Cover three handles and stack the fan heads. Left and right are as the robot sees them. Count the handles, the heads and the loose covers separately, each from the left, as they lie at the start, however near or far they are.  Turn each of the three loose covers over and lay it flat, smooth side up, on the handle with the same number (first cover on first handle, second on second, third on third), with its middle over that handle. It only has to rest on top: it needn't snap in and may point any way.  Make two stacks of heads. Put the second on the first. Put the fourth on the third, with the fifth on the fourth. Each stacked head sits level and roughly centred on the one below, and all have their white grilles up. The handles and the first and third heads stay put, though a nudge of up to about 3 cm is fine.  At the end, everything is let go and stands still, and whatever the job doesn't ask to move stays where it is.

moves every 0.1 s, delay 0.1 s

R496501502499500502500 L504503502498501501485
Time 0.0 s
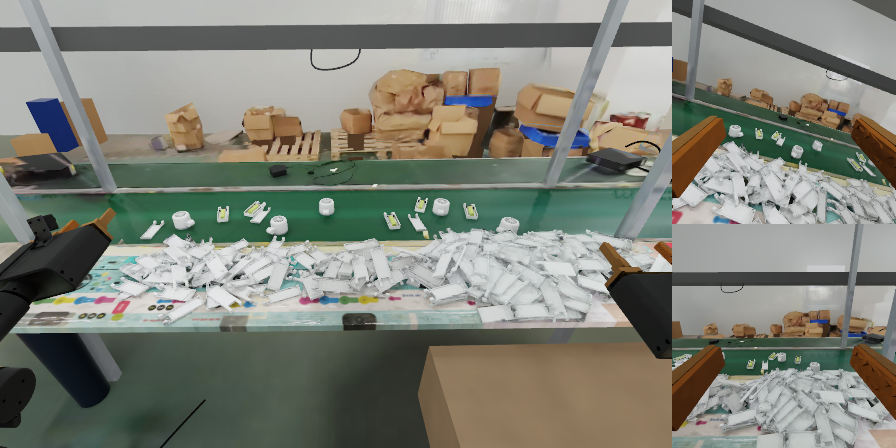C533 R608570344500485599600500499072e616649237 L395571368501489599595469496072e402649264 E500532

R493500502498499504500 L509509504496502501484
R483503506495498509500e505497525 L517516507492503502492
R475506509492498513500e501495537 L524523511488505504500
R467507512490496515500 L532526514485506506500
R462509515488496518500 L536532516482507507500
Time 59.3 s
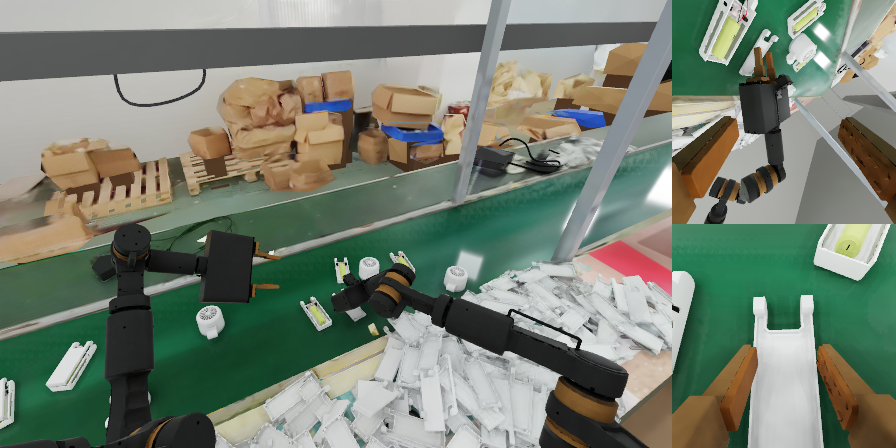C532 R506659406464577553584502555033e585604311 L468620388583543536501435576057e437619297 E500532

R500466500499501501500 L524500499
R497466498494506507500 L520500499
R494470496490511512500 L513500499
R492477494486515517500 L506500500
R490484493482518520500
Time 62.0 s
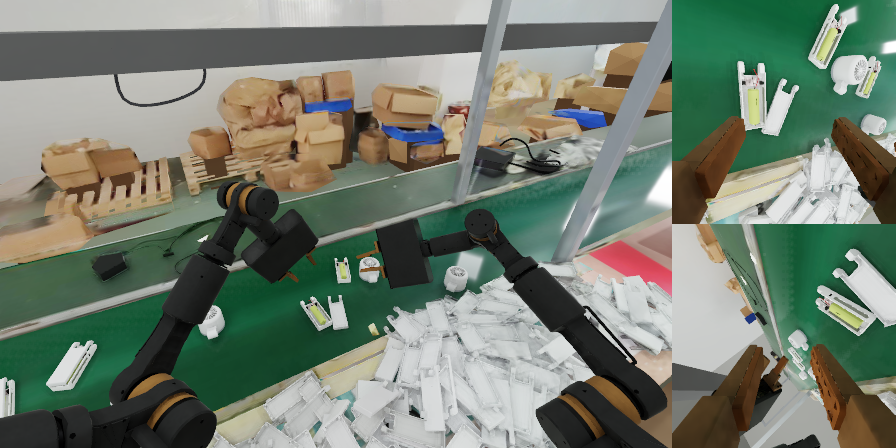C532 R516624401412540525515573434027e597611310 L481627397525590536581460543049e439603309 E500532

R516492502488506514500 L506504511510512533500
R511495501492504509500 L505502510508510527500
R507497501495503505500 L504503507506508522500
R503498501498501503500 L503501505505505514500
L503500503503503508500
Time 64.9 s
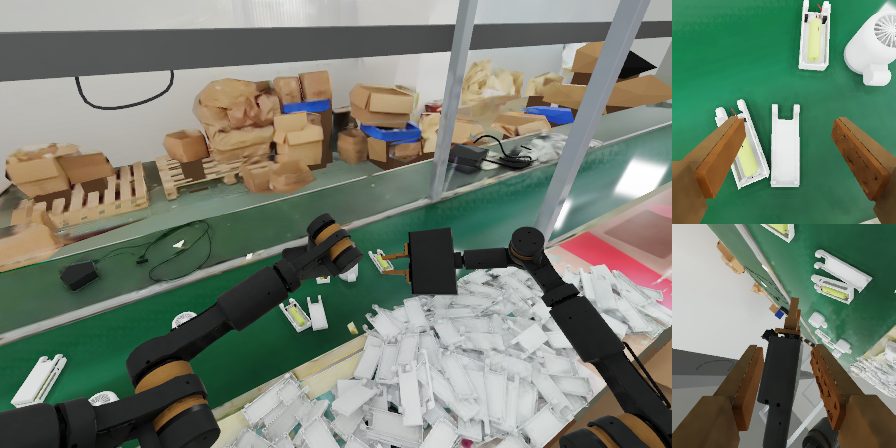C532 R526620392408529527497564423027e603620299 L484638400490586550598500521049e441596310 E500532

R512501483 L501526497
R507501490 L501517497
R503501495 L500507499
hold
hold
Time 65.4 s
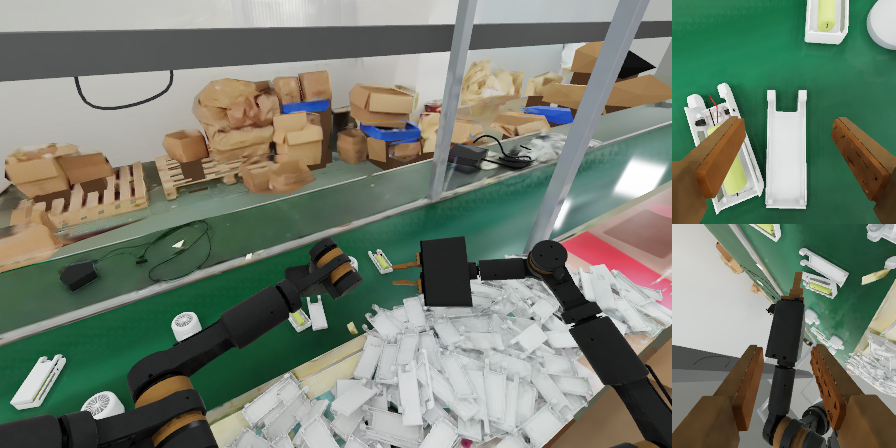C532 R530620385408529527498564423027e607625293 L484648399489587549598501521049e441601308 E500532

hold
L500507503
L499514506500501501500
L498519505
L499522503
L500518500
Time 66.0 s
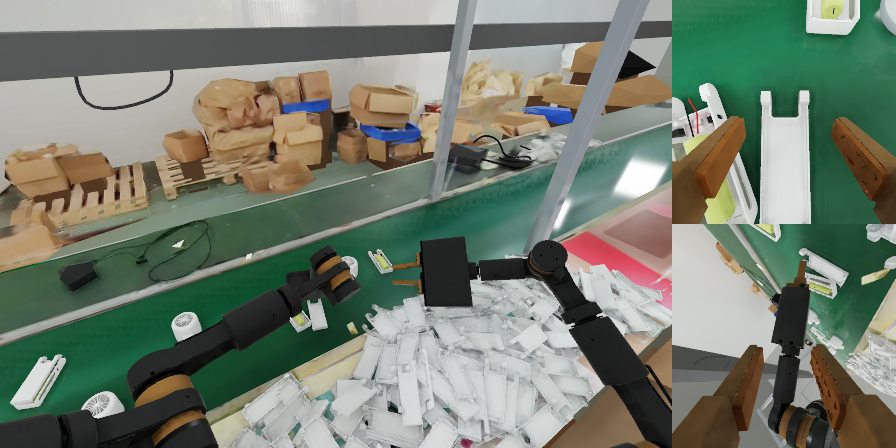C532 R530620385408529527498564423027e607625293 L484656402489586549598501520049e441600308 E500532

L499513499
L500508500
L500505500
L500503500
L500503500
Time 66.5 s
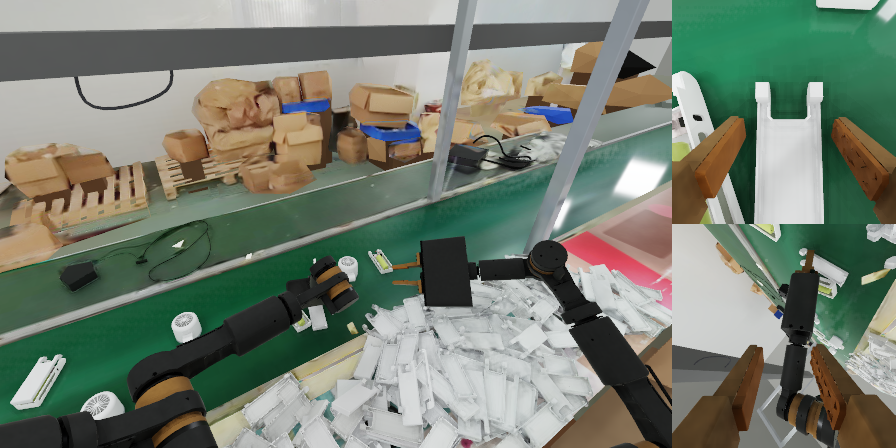C532 R530620385408529527498564423027e607625293 L484660402489586549598501520049e441601308 E500532

hold
hold
hold
hold
R500500500500500500529 L500500500500500500478
R500500500500500500529 L500500500500500500478
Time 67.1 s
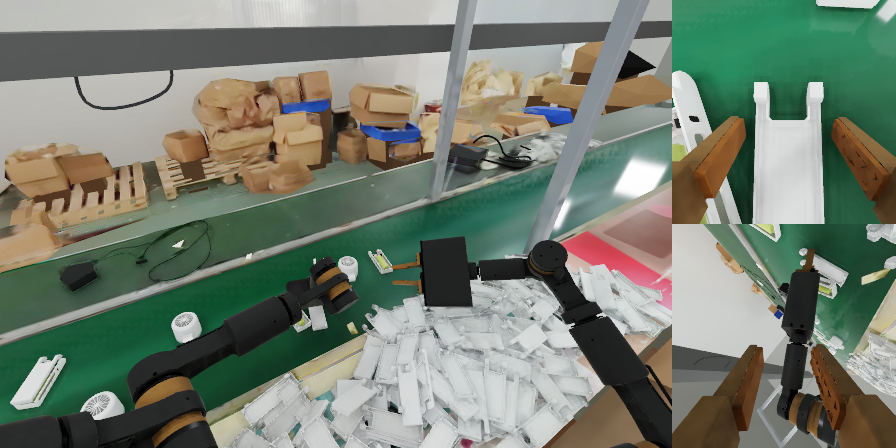C532 R530620385408529527498564423031e607625293 L483661402489586549598501520044e441601308 E500532

R501500500500500500520 L500500500500500500487
R500500500500500500509 L500500500500500500492
L500500500500500500492
L500500500500500500492
hold
R495500500 L501494499
R490500500 L502488497
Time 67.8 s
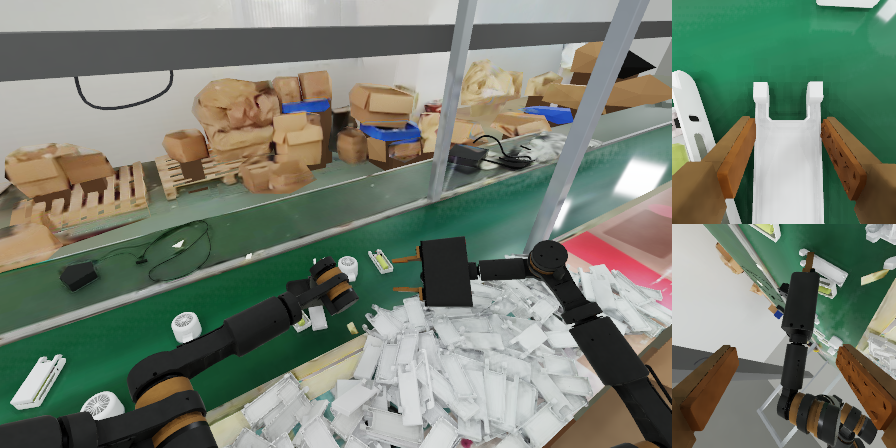C532 R530620385409530527498564423056e606625294 L483660401488586549598501521036e441601307 E500532

R478499501 L503477495500500499490
R466499500 L504468494
R465500499 L507468495497497491490
R467500499 L508471495495495484490
R477500499 L509476496493493477490
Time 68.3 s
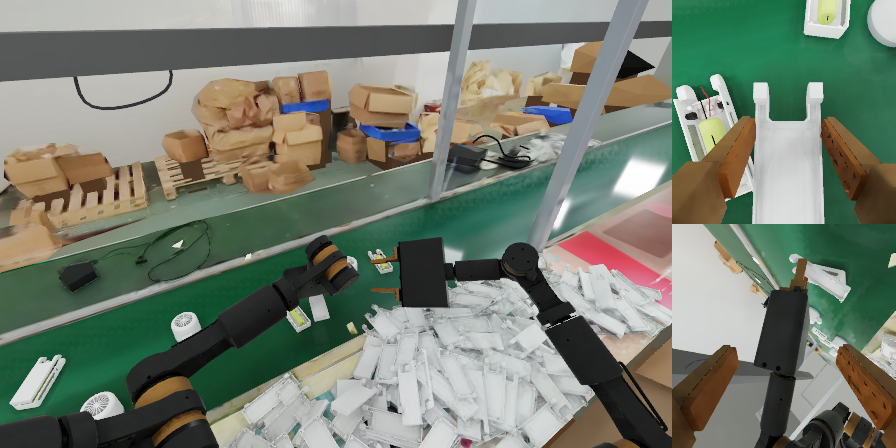C532 R515621385408530527498563423056e599625294 L486646398498589545596490525036e440602307 E500532

R486500499 L510483497491490471490
R493500500 L510486498490489470490
R498499500 L509489498490490469490
L509490499490490469490
L509490499490489469490
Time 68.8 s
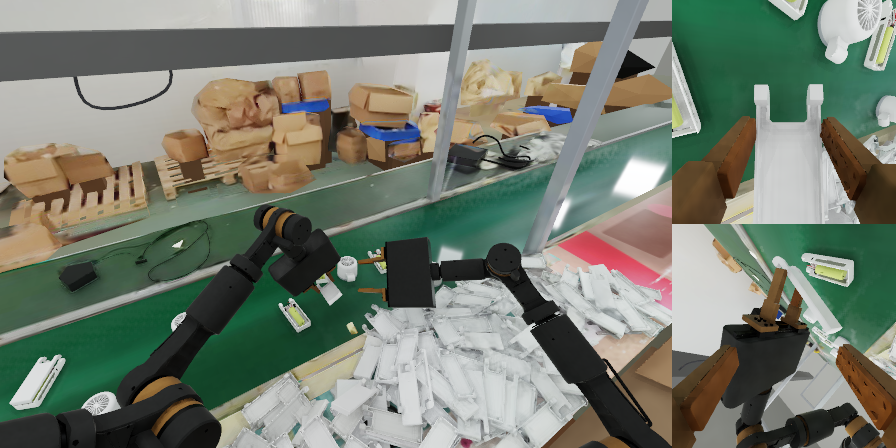C532 R511621385408530527498563423056e596624295 L492637396543585531570447547036e438605306 E500532

L508491498490489469490
L508491498490490469490
L508491498489490470490
L508491498489490471490
L506493499492492476490
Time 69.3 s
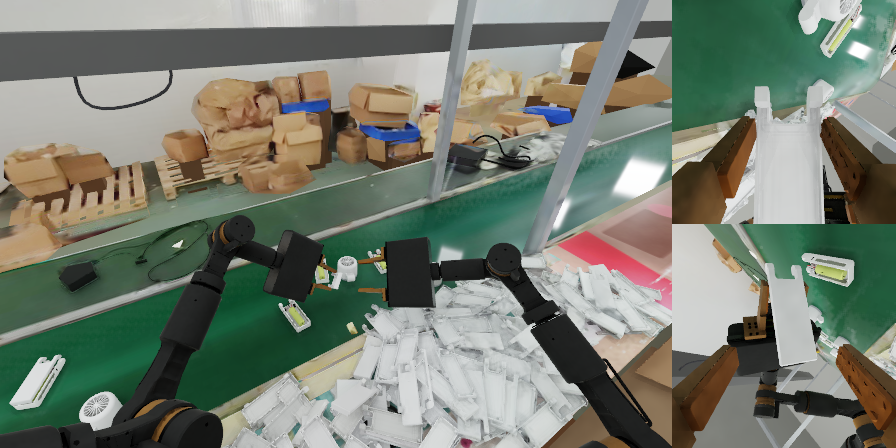C532 R511621385408530527498563423056e596624295 L496633396576558527527432568036e437611301 E500532

L505495499494494482490
L504497499496496488490
L502499499497497493490
L501499499498499496490
hold
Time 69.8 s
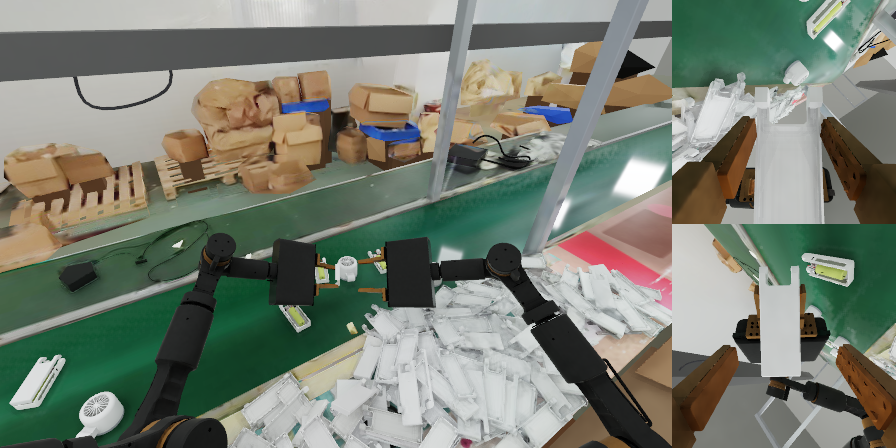C532 R511621385408530527498563423056e596624295 L499630395587539530502435576036e439614296 E500532

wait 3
B498503506
B496508511
B494512516
B492515518
B492516520
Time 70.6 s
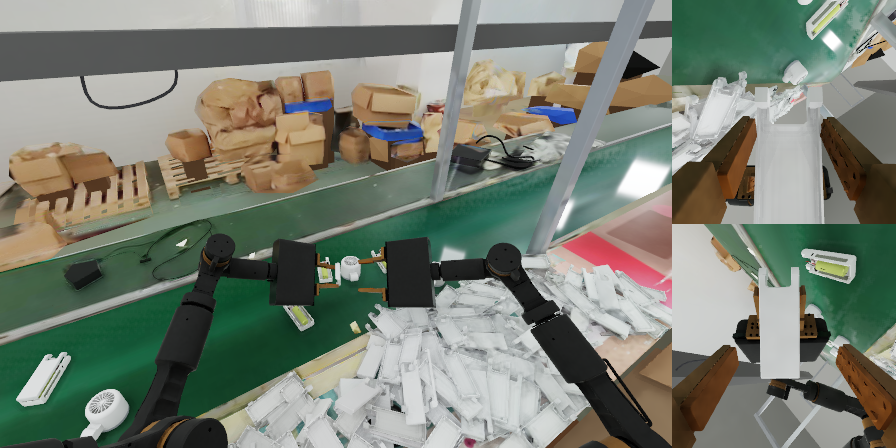C533 R511623387408530526499563423056e597627299 L498633397587538531501436576036e440617298 E500532

B492517521
B492517520
B492517520
B492517520
B492517520
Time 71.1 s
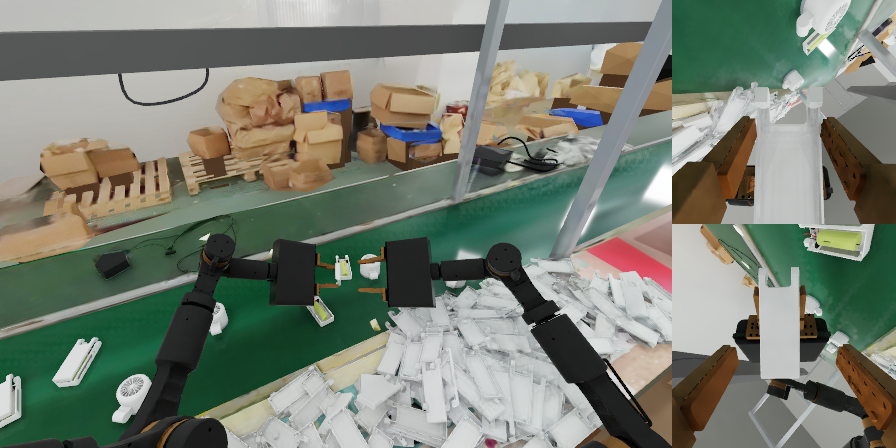C532 R508620383408530525500563423056e595623295 L496629393587538532501436576036e438614293 E500532

B493517521
B493517521
B493517521
B492517520
B492518520
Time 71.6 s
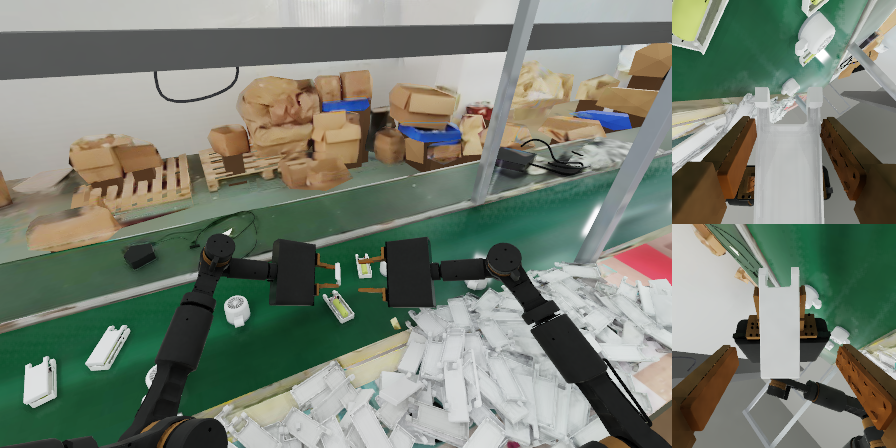C532 R510623385408530525499563423056e596626296 L497632394587538532501436576036e439616295 E500532

B492518520
B492517520
B492517521
B492517520
B491517520
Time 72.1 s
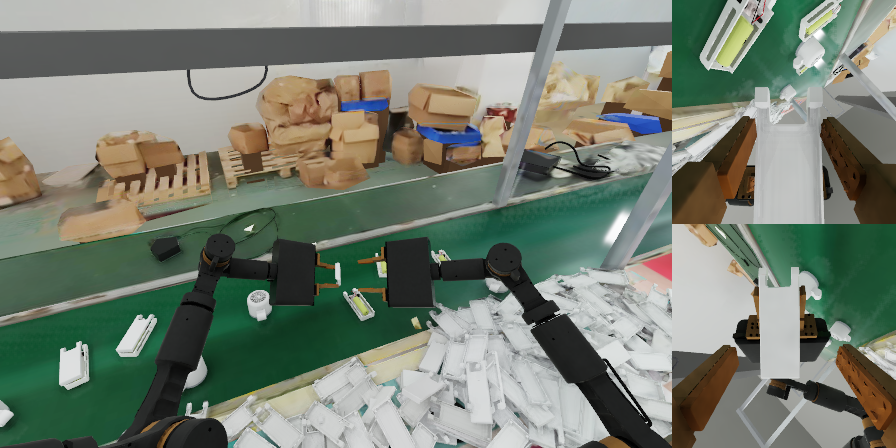C533 R510622388408530525499563423056e597626300 L498631398587538532501436576036e440616299 E500532

B491517520
B492517521
B493517521
B494517521
B494518520
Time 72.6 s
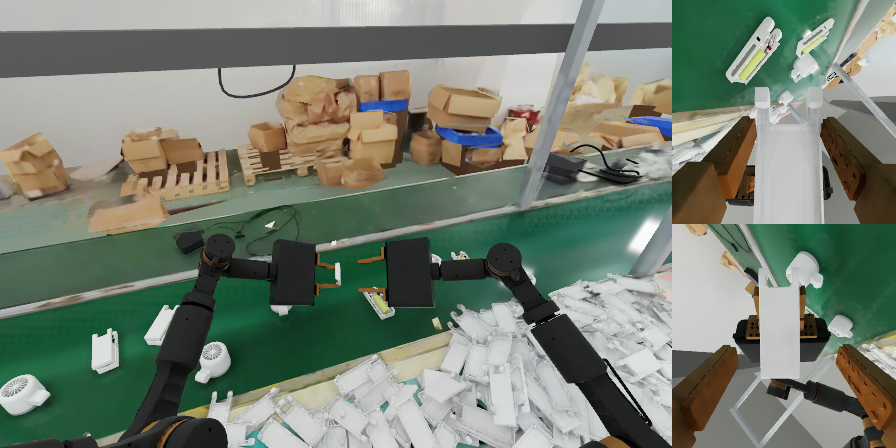C533 R509625384408530525500563423056e596629296 L497634394587538532500436576036e439619295 E500532

B494518520
B495518520
B495518520
B495518521
B495518521
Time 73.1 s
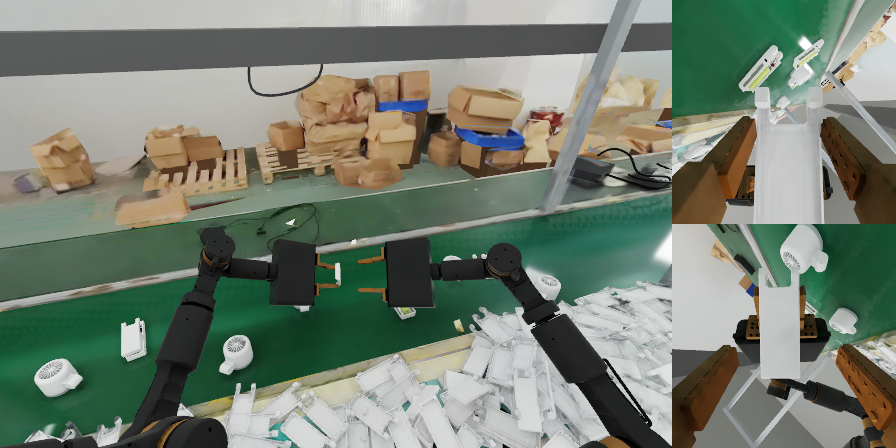C533 R509623386408530525500563423056e596627298 L497632396587538532501436576036e439617297 E500532

B495518521
B495518520
B495518520
B495518520
B495518520
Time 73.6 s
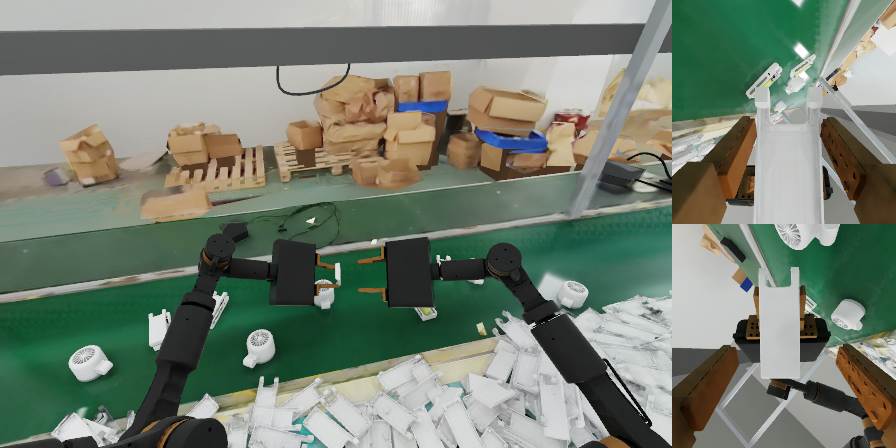C533 R509623386408530525499563423056e596627297 L497633396587538532501436576036e438617296 E500532

B495518521
B495518521
B495518521
B495518520
B495518520
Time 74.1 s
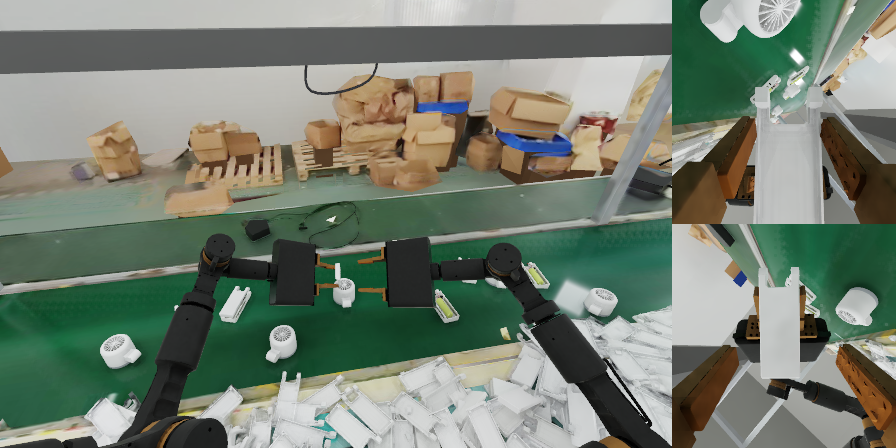C534 R510624385408530525499563423056e597628297 L498634395587538532501436576036e440618296 E500532

B495518520
B494518520
B496514515
B497509509
B498505505
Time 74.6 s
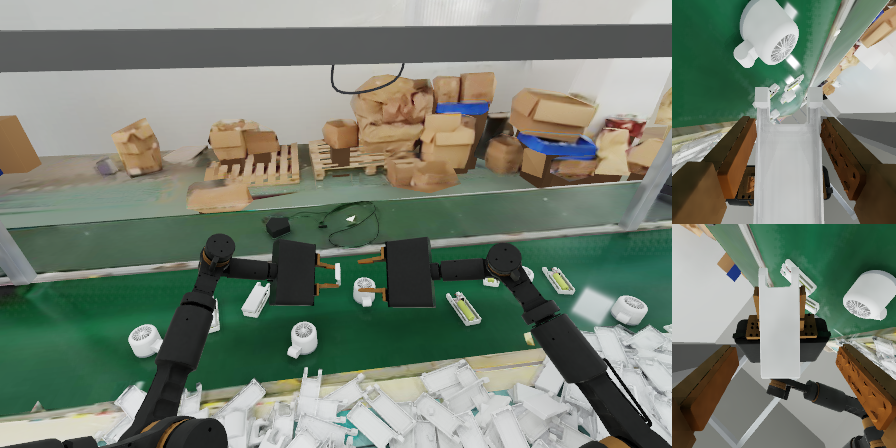C532 R509624388408530525500563423056e596627300 L496633398587538532501436576036e439618299 E500532

hold
hold
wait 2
R493500501501499499500
R486500502
R481499502
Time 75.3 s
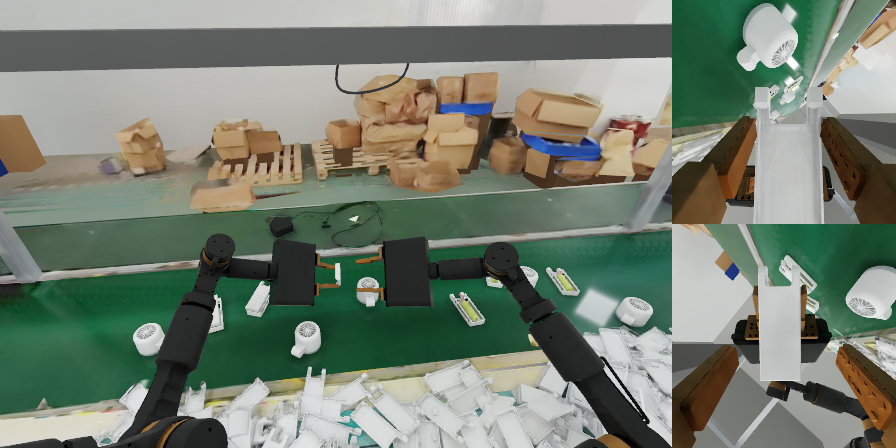C532 R507624389408530525500564423056e595627301 L498633398587538531501436576036e439618299 E500532

R478500502501500499500
R483500502
R488500501
R492500501
R495500500
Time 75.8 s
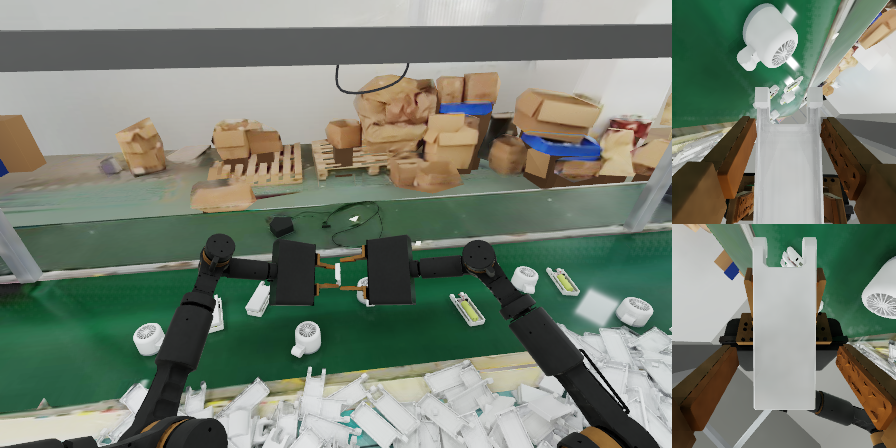C532 R499624390408531525501565424056e590625302 L498633398587538531501436576036e439618299 E500532

R497500500
R498500500
hold
hold
hold
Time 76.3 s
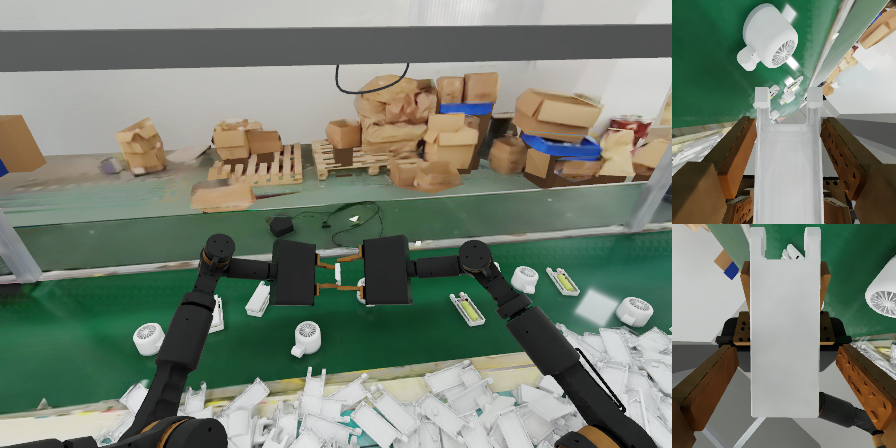C532 R498624390408531525501565424056e590625302 L498633398587538531501436576036e439618299 E500532

hold
R500500500500500500470
R500500500500500500470
R500500500500500500480
R499500500500500500491
R500500500500500500491
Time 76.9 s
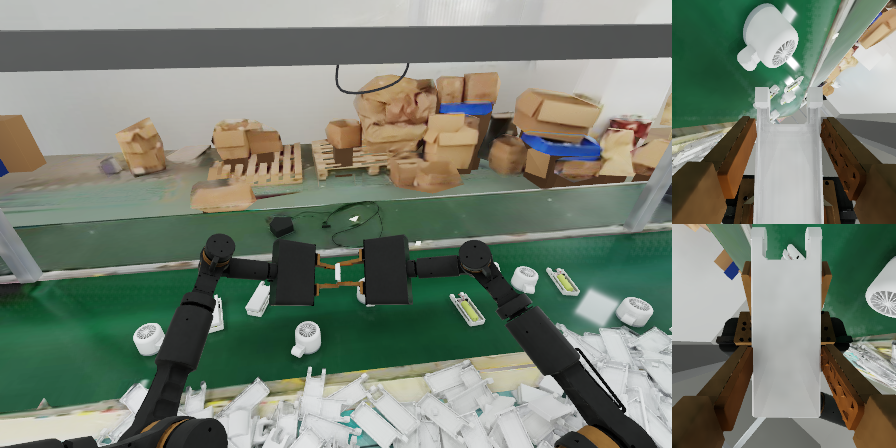C532 R498624390408531525501565424037e590625302 L498634398587539531501435576036e439618299 E500532

R500500500500500500491
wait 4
L500501500500500500537
L500500500500500500537
L500500500500500500529
L500500500500500500518
L500500500500500500506
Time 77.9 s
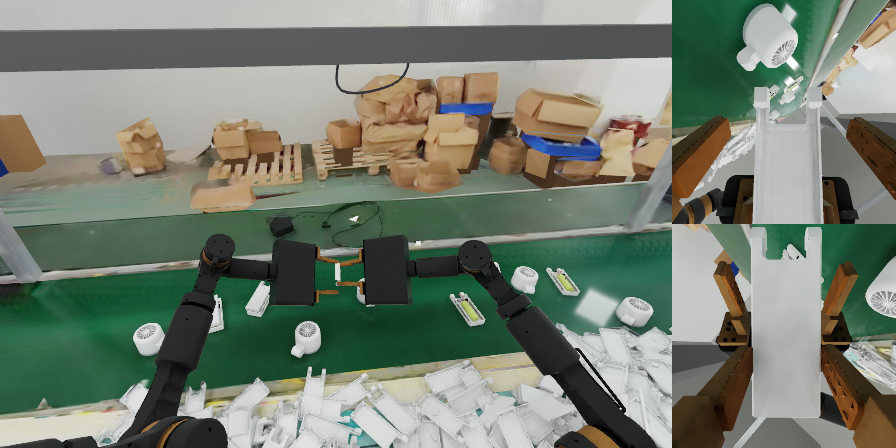C532 R498624390408531525501565424037e590624302 L498633398587538531501435576069e439618299 E500532

hold
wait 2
R504501500501499498490 L493500500
R507502500503498496490 L486499499
R516505499506495491490 L472498498
R524508498508492487490 L461498497501500501500
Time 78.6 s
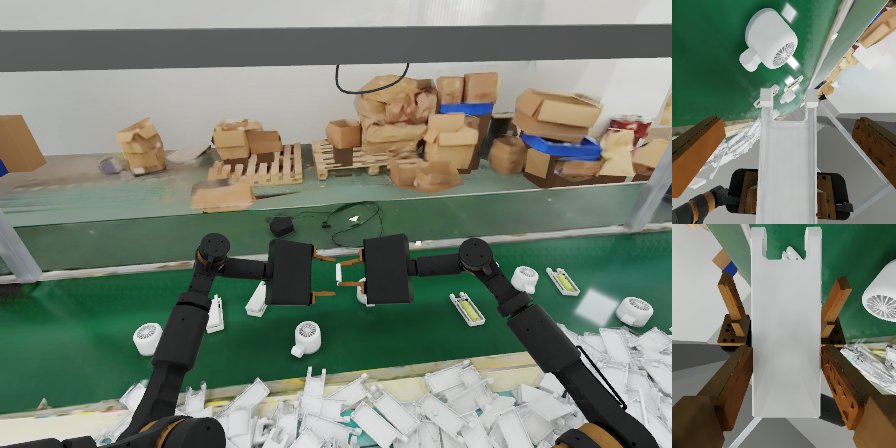C532 R501625389410536523509568427037e592622304 L492632397587538531501436577072e437619300 E500532

R531509499510490483490 L463499495504504506500
R536511499511489480490 L469501492506507511500
R538511500512489480490 L479503490510512518500
R539511499513488480490 L489504487513517524500
R539511498512488479490 L498504485514519526500
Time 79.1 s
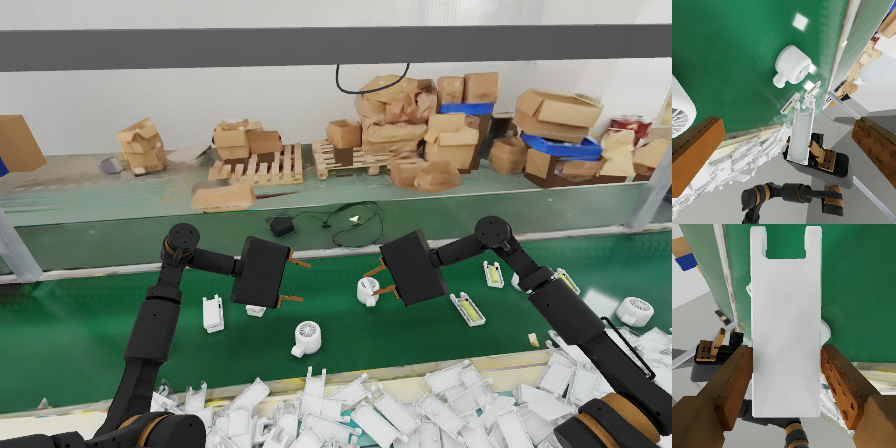C532 R520632388424563515549571449037e601615310 L478635392579557522533430564072e429620303 E500532

R538512498512488479490e509491505 L503505486514519526500
R538511499513488479490e507495503 L504505486514519526500
R537510498512488480490 L503505486514519526500
R537511498512488480490 L503505486514519526500
R538511499512488480490 L504505486514519526500
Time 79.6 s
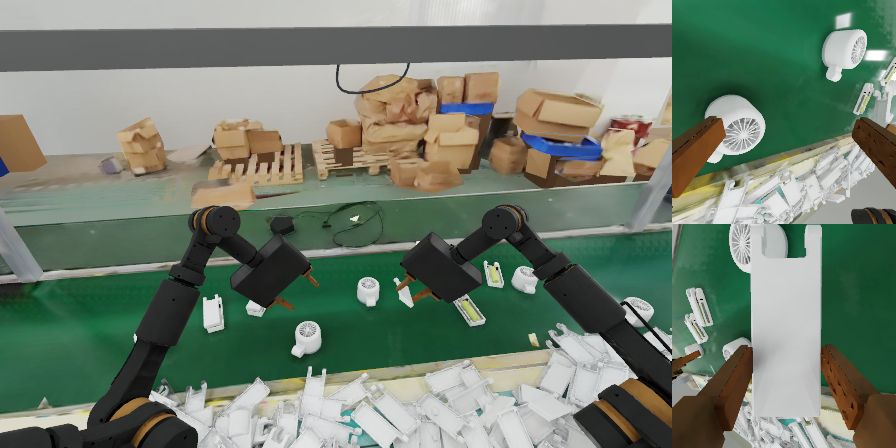C532 R541638386451585518583552480037e608612311 L479637384549585517582448523072e427617307 E500532

R538512498512488479490 L504505486514520526500
R538512498512488479490e511507493 L504505486514520526500
R538511498512488480490e511510491 L503508487513517524500
R536511498511489481490 L503510488512516522500
R529509498509490484490 L502513492508512515500
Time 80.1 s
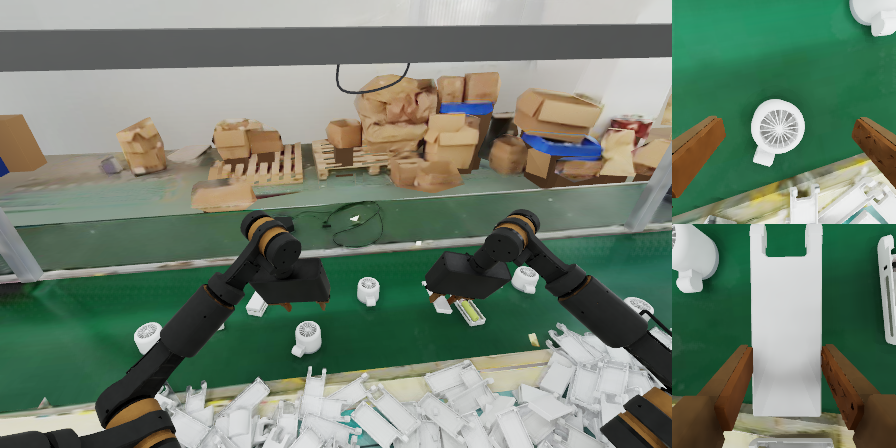C532 R562644386481593532598516510037e616613309 L481641377514594530598491482072e427617308 E500532

R523508498507492488490 L502516495505507509500
R516506499505495492490e505508492 L500516497502503505500
R510504499503498495490e499508494 L500514499
R504502499 L500507500
L499502500
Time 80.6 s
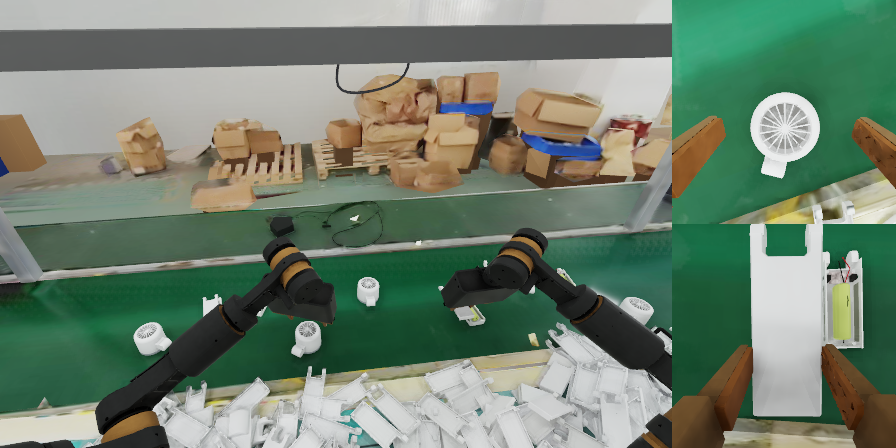C532 R570646386492592538598501519037e620616305 L481647376508594534597501476072e426619307 E500532

hold
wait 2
R505501503
R509503507499499500490
R519507515
R527509521498499500490
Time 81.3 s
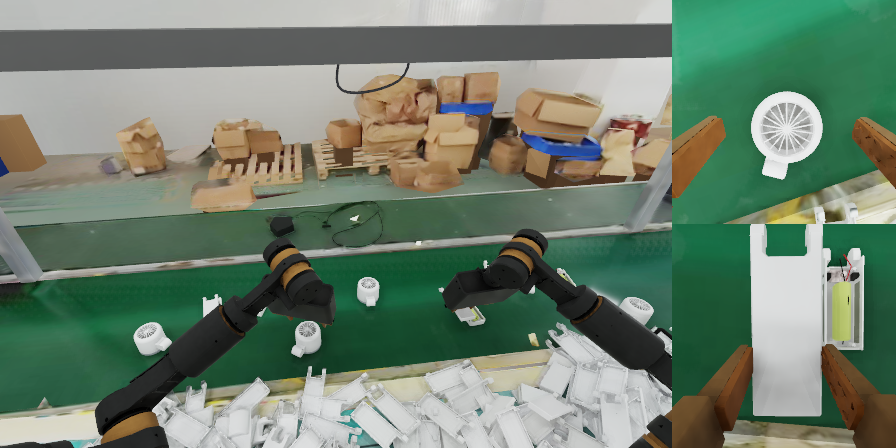C532 R573649388491593537598501521037e621615305 L481647376508594534597501476072e426619307 E500532

R525512519
R522514516
R514515509
R506514503499500500490
R502511501
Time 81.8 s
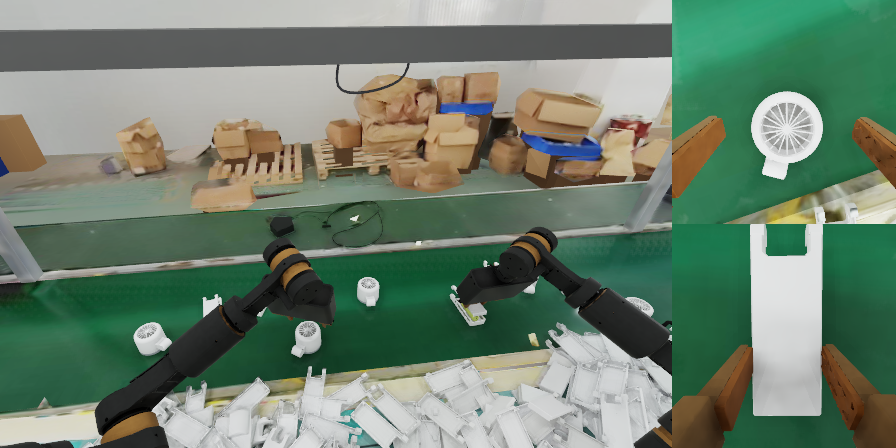C532 R583655395491593536598501522037e624614306 L481647376508594534597501476072e426619307 E500532

R500508500e505497500
R500506500e507496500
R502503500
R500503500
R500503500
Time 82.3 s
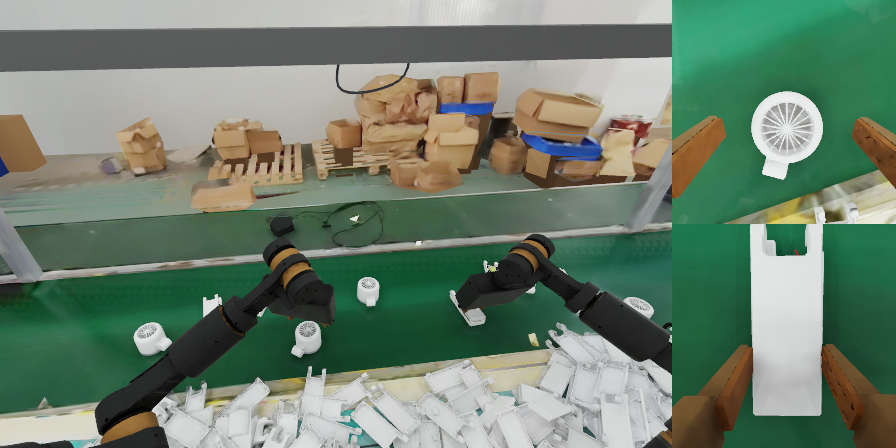C532 R583658395491593535598501522037e626614305 L481647376508594534597501476072e426619307 E500532

hold
hold
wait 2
R500499500500500500536 L500507499
R500499500500500500536 L499515497
R500500500500500500528 L499520497
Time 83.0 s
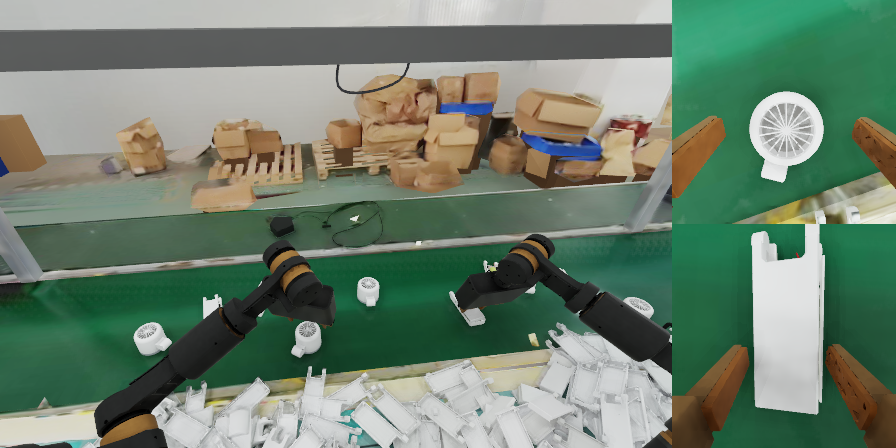C532 R583658395491593535598502522050e626614305 L481649376508594534597500476072e426620306 E500532

R500500500500500500516 L500522499500500499500
R500500500500500500505 L499518499
Re505494502 L499513499
R500493500e506491504 L500508500
R501486500 L500505499
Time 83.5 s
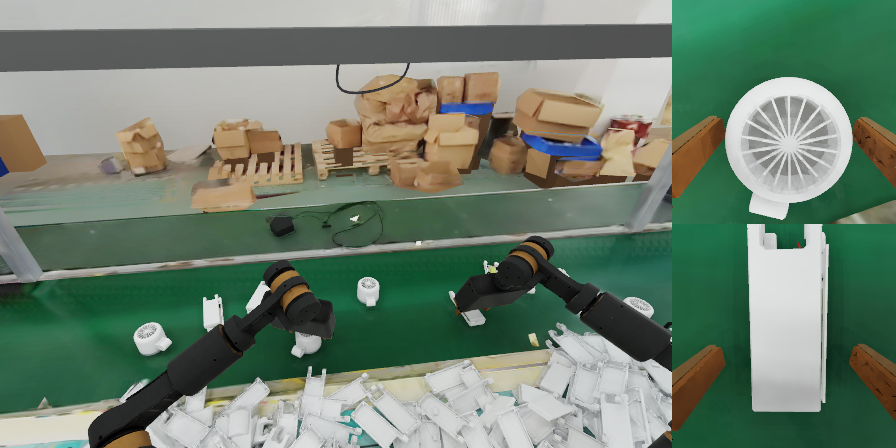C532 R583658395491593534598501522072e627612306 L481658375509594534597500476072e424625303 E500532

R500474501 L500503500
R500464501 L500503500
R499471502
R500481501
R500491500
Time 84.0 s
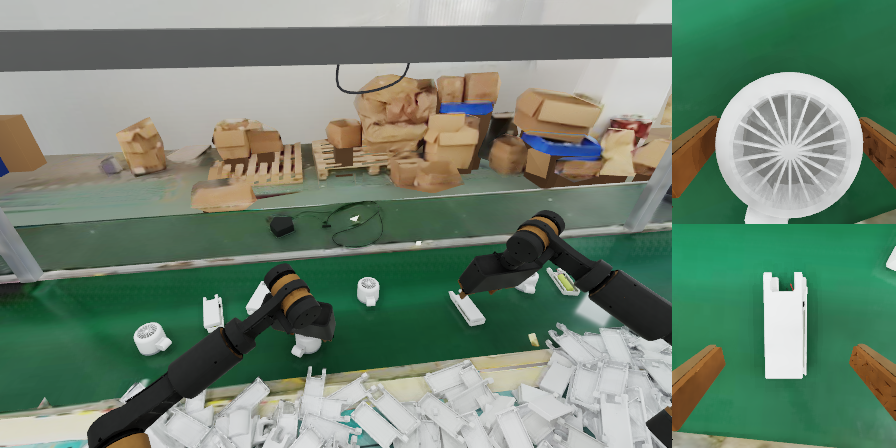C532 R583646395491593535598501522072e628607309 L481659375509594534597500476072e424625303 E500532

hold
hold
hold
L500500500500500500477
L500500500500500500477
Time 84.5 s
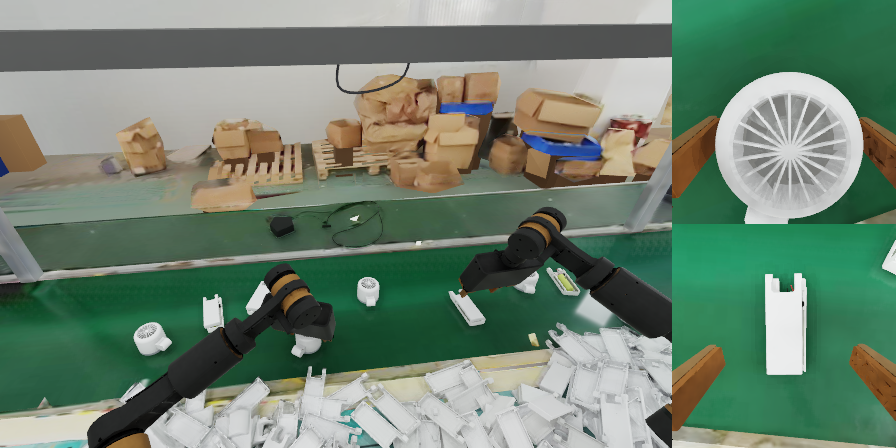C532 R583644395491593535598501522072e628606309 L481659375509594534597500476063e424625303 E500532

L500500500500500500486
L500500500500500500492
L500500500500500500492
L500500500500500500492
R506500503501500500500 L500493500
R512499506502501500500 L500486500
R525498513504503501500 L499473500
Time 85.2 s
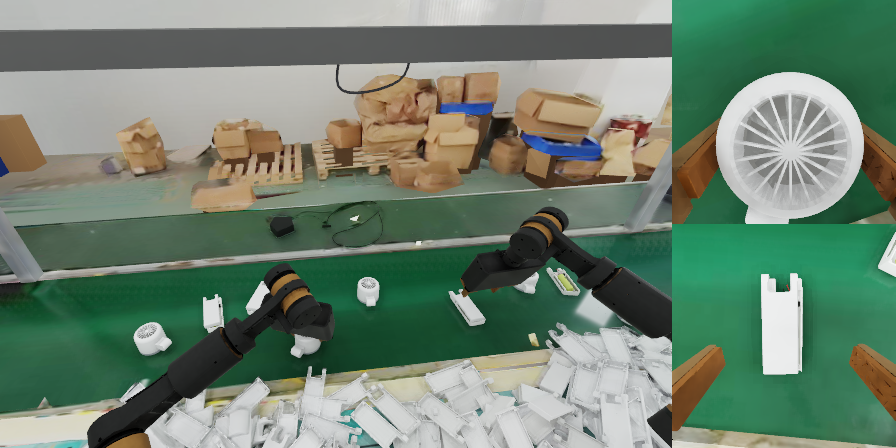C532 R586644396491593536598501521072e630606308 L480658375507594534597501476059e424624303 E500532

R536497520507504501500 L499460501500499500490
R547496524509505500500 L491462504500493500490
R554496526509506501500 L482467506501488500490
R557496528509507501500 L469478509501482500490
R557496528510507501500 L460488511500476499490
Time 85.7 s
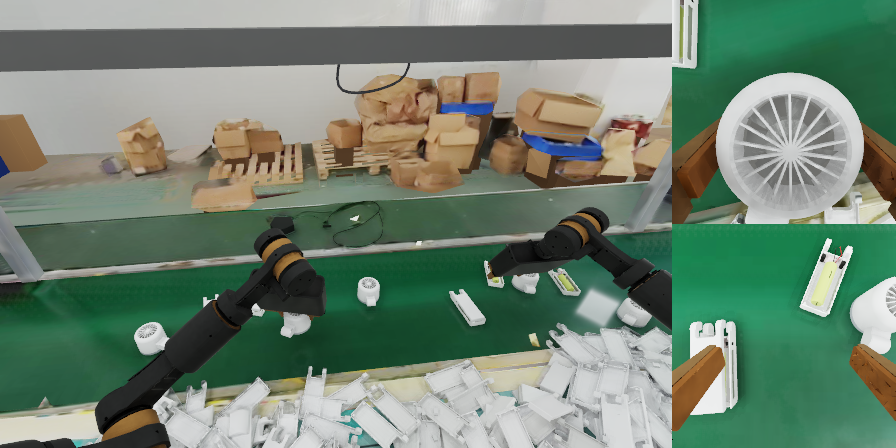C532 R610640410494585552599500512072e638606304 L472640377502594535600501493059e426619307 E500532

R552499525509506501500 L457495511500474499490
R547502522508505500500 L456499511500474500490
R532508516506503500500 L455501511500474500490
R520513508503502500500e508497496 L456500510500474500490
R509514503e508496497 L456500510500474500490
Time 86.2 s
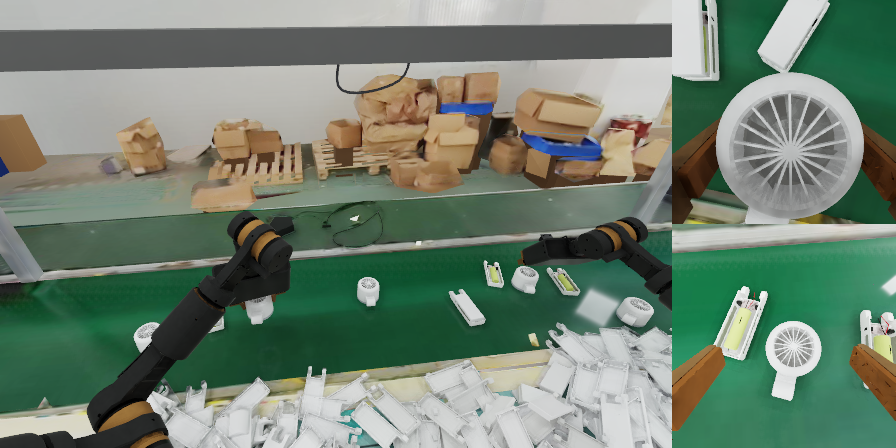C532 R631642421497577564600501504072e644606300 L448639383485594531590500543059e423617309 E500532

R504514500 L455500511500474500490
R501508500 L455500511499474500490
R500502499 L456500511499474500490
L455499511500474500490
Re506492500 L455499511500474500490
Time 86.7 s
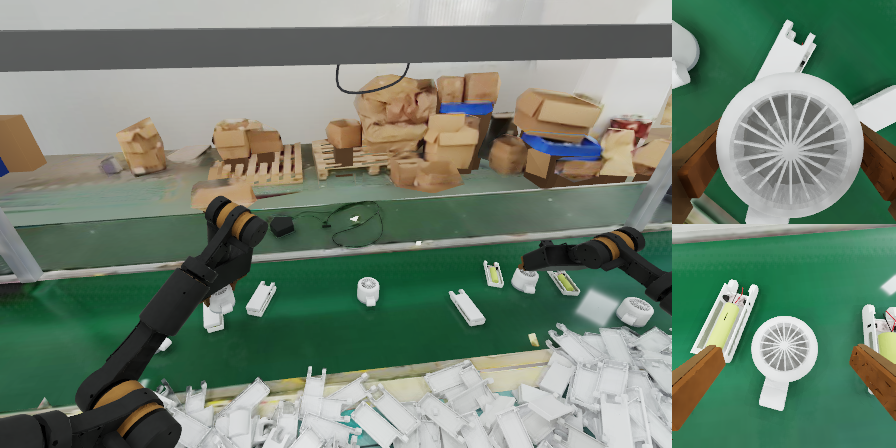C532 R632646421498577564600500503072e646605300 L423640389472594519557500582059e419612313 E500532

Re507491500 L456499510500474501490
R502502500 L457499510500475501490
R501500500 L464499509500479500490
L470498507500483500490
L480498505500489500490
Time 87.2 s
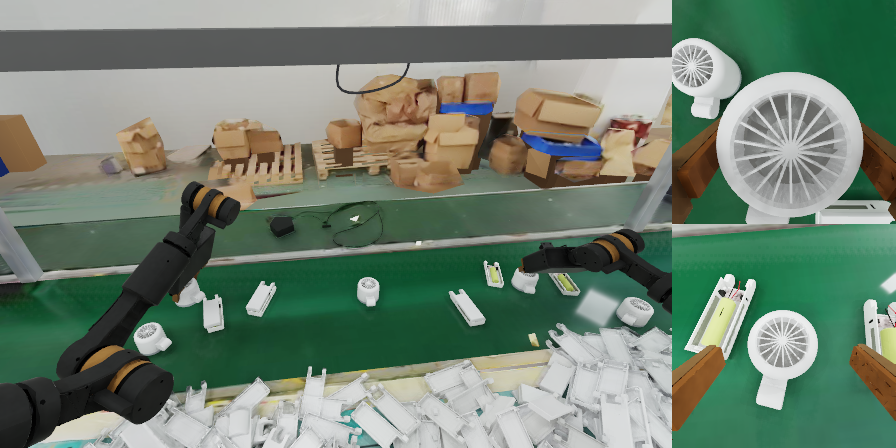C532 R633647421498577564600500503072e647603299 L404640394466594506520501598059e415604319 E500532

L488498503500493500490
Re503494501 L494499501500497500490
Re503494501
hold
hold
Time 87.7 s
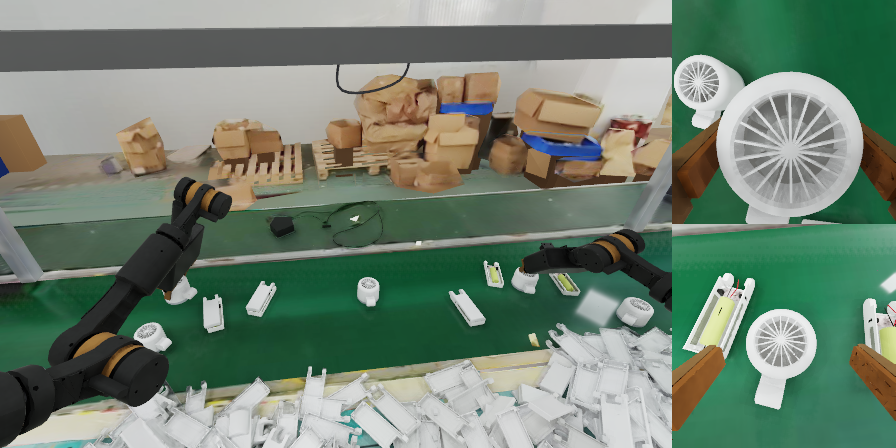C532 R633647421498577563600500503072e648602299 L399640395465594503511501599059e412601321 E500532

hold
L497500494
L494500489
L487500476500500501490
L481501463500501501490
L481505463
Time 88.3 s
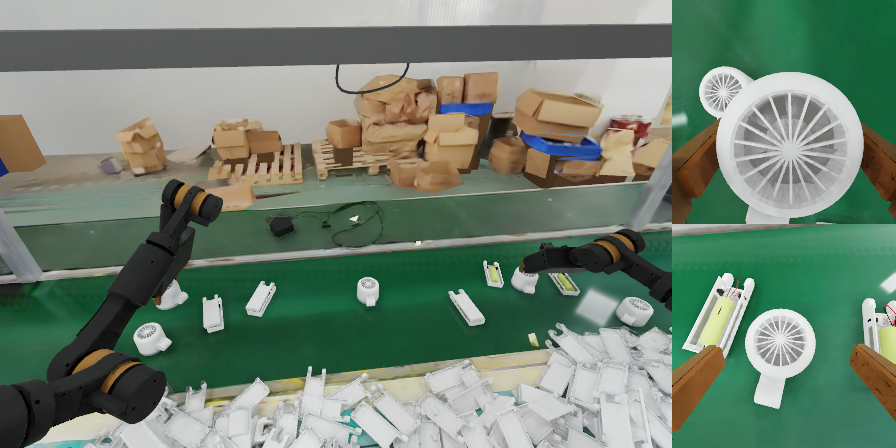C532 R633647421498577563600500503072e648602299 L393638385465594504512500599059e410609316 E500532

L482507466500501501490
L488511477
L494515487
L497512494
L499510498
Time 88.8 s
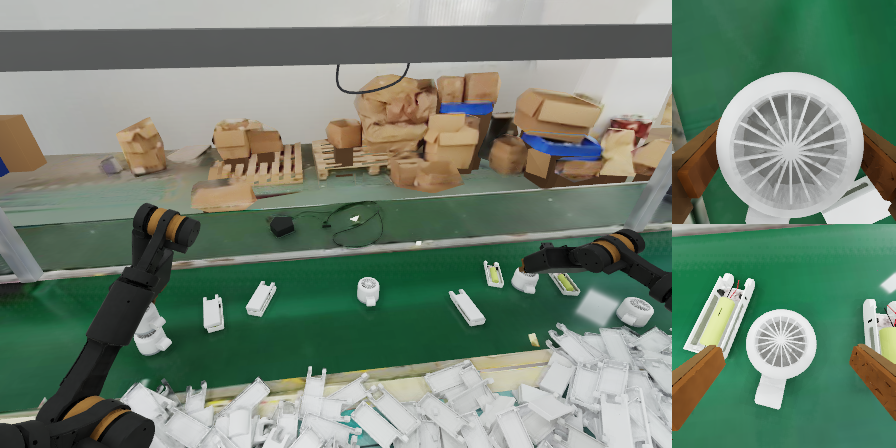C532 R633647421498577563600500503072e648602299 L388644374464593504512500599059e407621309 E500532

L500507500
L500504500
L500503499
L500503499
hold
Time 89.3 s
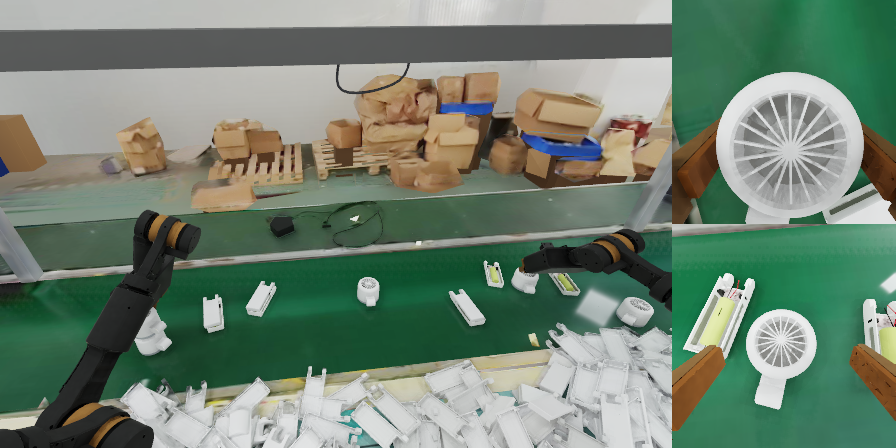C532 R633647421498577563600500503072e648602299 L388646374464593504513500599059e407622308 E500532

hold
hold
hold
R499502506 L500500500500500500515
R497504511 L500500500500500500515
R497512511 L500500500500500500510
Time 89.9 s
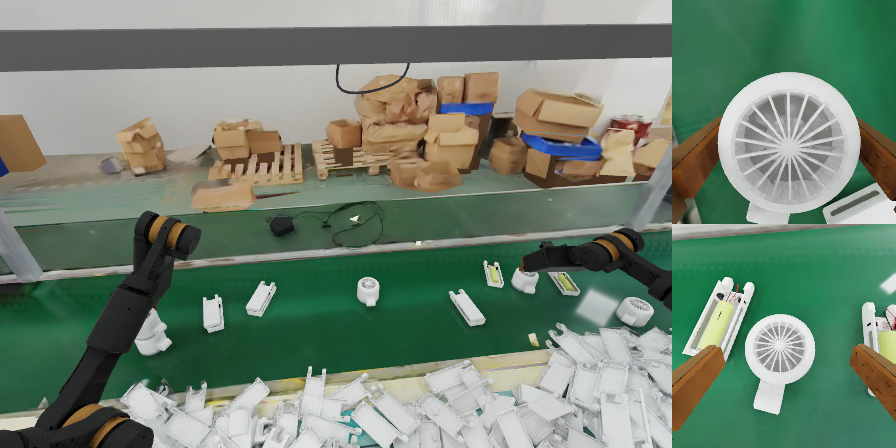C532 R633648423498577564600500503072e646602300 L388646374464593504513500599072e407623307 E500532

R496519511499500501500
R498518506
R500515502
R500512500 L500495500
R500508499e503498499 L500490500
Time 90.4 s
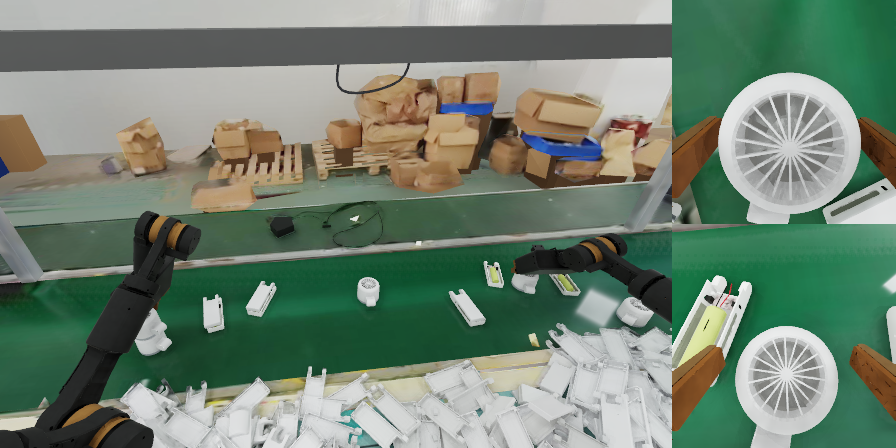C532 R632655426497577564600501503072e642603303 L388646374464593504513501599073e407622308 E500532

R500505500e504495500 L500479501
R501504500 L500470501
R501503500 L500469501
R500502500 L500472501
L500480501
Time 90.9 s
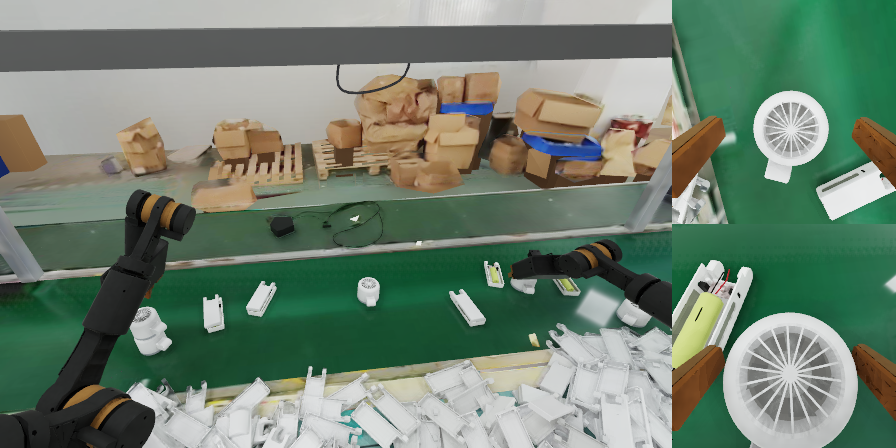C532 R631657426497577563600501503072e642602303 L387634374464593503512501599073e407617312 E500532

L500487501
L500494501
hold
hold
hold
